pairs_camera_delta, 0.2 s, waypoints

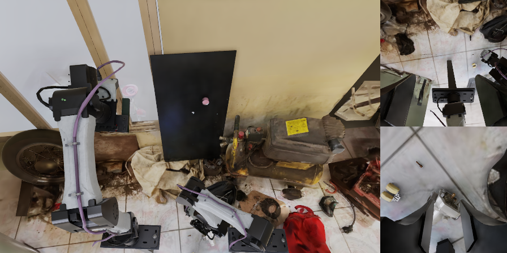R 60 509 1162, -42 28 86, 52 -70 49, 38. L -248 6 718, 2 9 100, 100 4 -3, 87. Camera 1379, 0 -56 -83

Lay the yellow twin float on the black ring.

R: position x=-20 y=+70 z=-30 rotation rx=-2.5 ry=-18.0 rz=-26.8 grip=-1 | L: position x=+0 y=+0 z=+0
